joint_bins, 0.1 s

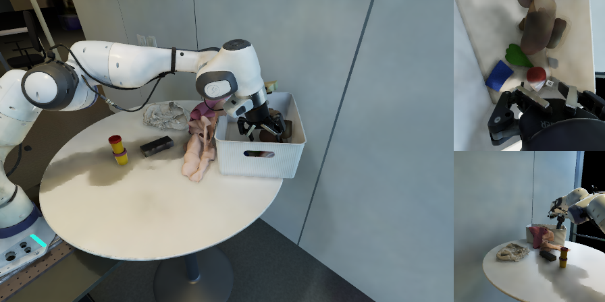R joints -14 45 -39 -62 33 118 106, 672 -493 120, 28 -18 -94, 35 -89 28, 87. Camera 65 -838 612, 60 51 -62, 65 -76 0

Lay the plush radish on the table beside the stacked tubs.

125 133 131 132 128 130 131 254
